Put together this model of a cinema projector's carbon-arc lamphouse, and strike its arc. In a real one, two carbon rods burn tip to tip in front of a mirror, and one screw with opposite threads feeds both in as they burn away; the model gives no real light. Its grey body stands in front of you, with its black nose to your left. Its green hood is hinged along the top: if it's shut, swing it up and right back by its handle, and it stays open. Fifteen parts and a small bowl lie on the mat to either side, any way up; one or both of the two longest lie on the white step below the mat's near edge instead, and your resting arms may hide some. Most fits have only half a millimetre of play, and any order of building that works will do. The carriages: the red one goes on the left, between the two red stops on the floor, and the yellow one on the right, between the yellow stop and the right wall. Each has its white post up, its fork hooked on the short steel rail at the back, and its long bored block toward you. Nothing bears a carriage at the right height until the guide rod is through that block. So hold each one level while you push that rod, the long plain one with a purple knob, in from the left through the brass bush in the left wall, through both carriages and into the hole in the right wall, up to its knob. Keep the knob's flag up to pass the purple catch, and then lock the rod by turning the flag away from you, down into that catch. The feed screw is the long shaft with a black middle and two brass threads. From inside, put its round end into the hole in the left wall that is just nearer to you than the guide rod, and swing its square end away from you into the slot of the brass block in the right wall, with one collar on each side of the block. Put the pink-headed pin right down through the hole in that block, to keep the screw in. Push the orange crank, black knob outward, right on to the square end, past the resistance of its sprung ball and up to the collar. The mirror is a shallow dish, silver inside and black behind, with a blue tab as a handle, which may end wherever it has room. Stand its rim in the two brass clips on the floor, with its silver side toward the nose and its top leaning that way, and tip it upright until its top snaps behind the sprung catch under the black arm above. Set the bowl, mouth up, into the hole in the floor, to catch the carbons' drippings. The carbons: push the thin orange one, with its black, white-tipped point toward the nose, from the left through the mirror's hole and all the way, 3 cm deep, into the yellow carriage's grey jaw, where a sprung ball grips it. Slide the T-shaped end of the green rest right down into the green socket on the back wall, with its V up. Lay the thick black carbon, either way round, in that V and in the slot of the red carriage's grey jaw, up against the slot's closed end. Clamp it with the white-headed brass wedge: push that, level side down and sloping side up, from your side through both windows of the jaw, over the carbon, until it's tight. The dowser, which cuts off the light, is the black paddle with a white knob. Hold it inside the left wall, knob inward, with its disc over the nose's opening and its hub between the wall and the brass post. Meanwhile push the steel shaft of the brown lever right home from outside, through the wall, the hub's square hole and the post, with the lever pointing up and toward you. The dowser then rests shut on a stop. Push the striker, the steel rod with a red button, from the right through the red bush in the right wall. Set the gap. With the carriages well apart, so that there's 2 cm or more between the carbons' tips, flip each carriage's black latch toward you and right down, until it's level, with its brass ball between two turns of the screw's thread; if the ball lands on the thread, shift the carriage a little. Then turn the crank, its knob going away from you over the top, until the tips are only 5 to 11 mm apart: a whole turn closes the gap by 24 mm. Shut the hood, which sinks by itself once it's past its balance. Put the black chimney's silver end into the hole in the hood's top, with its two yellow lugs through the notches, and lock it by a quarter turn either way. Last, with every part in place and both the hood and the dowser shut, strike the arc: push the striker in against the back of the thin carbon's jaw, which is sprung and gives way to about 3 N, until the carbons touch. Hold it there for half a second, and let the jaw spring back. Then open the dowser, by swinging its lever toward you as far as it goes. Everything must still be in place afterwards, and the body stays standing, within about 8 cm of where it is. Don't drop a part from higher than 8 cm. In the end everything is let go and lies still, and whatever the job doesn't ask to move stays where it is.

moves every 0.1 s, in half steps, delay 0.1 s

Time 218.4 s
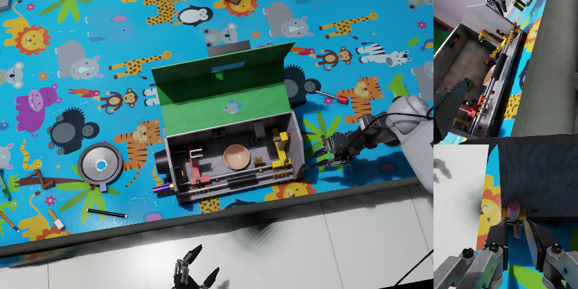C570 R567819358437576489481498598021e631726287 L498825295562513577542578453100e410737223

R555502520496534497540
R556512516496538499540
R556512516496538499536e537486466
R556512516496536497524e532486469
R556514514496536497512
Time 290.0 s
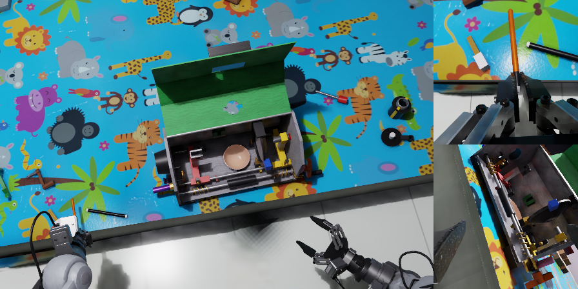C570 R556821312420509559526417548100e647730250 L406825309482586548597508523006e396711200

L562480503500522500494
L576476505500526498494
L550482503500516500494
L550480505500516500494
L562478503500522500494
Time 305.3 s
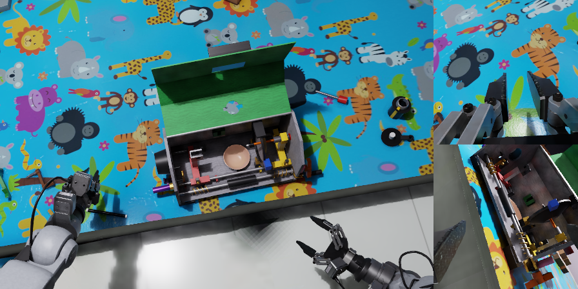C570 R556821312420509559526417548100e647730250 L416804345506565576597514480021e391704214

L440530485499484496500
L428534483498480498500
L451526487498486498500
L453524488498486498500
L442528486499482496500
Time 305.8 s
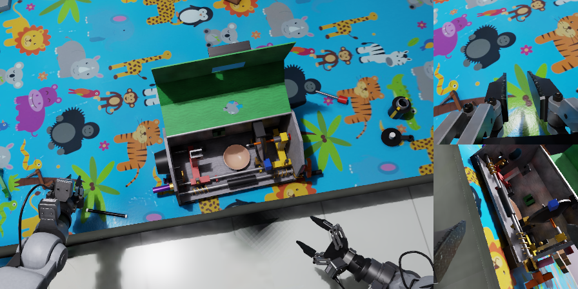C570 R556821312420509559526417548100e647730250 L402810342498565576599511494021e392705213

L430534482499480496500
L449526487498488498500e506516491
L451524487498488498500e508518491
L442528486499482496500
L430534482497480495500
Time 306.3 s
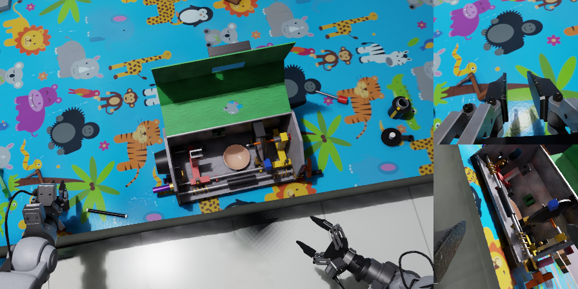C570 R556821312420509559526417548100e647730250 L388816339489566575599507508021e393708213

L452524485498486498500
L449522487498486498500
L442530486499484496500
L430534482498482498500
L450524485498486500500
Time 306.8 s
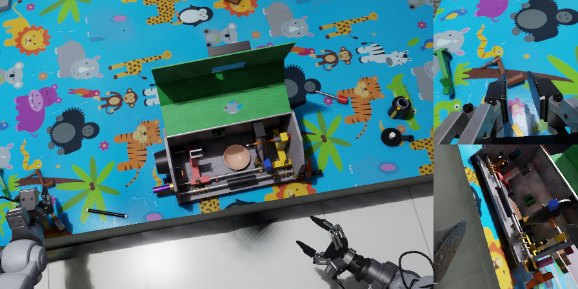C570 R556821312420509559526417548100e647730250 L373823336481567572597504522021e394712214

L451524487498486498500
L442528486499482496500
L432530482499482496500
L449520487498486498500
L455518488498488498500
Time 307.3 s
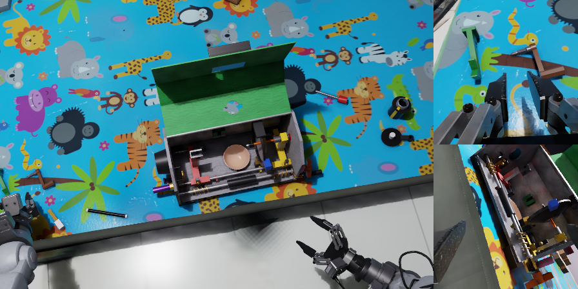C570 R556821312420509559526417548100e647730250 L362829333474568569594501534021e396716215

L463516493500490498500
L463514493500490498500
L470510495500492498500
L474506495500494500500
L480506497500494500500e508514499
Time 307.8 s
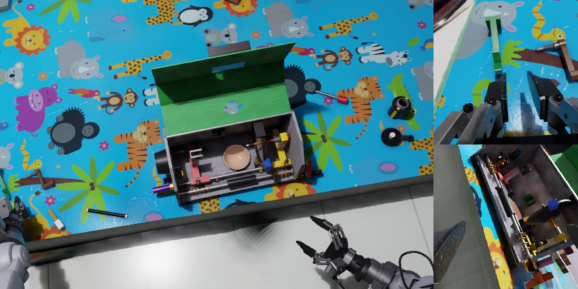C570 R556821312420509559526417548100e647730250 L353833331470568566591500542021e398719217

L484506497e508514499
L485508493498496498500
L483510491498494498500
L485508495
L490504498
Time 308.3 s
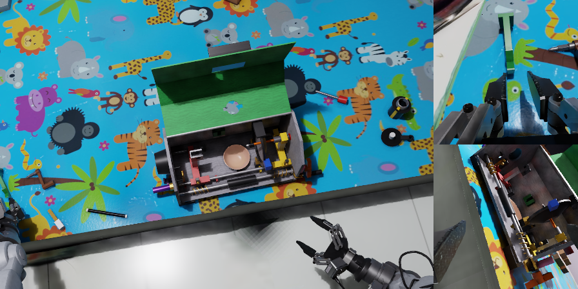C570 R556821312420509559526417548100e647730250 L350834331468569565589499545021e399721217

L492500499
hold
hold
hold
L491514517
L485528528
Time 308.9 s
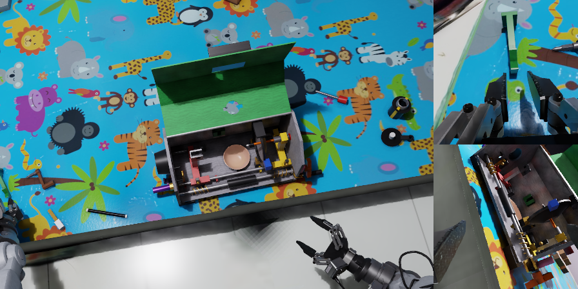C570 R556821312420509559526417548100e647730250 L348835332468569565589499545021e400723220

L484526522
L481522513500498500500
L484524511
L490522512
L491512506
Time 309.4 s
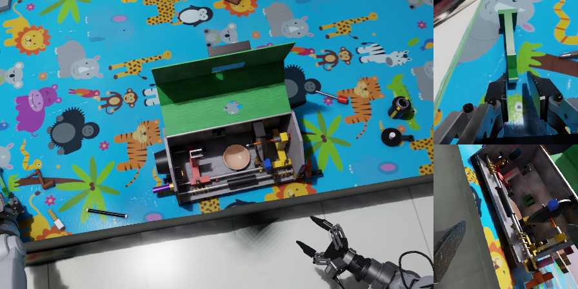C570 R556821312420509559526417548100e647730250 L346841338469568566589498545021e405729227

L489508504
L493512505
L495512507
L493512507
L491510506
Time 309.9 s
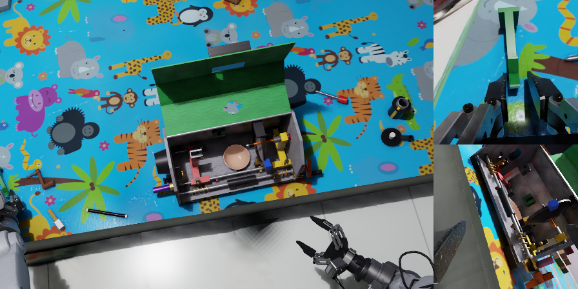C570 R556821312420509559526417548100e647730250 L344844340468569566589498545021e407731232

L493508505
L496504499
hold
hold
hold
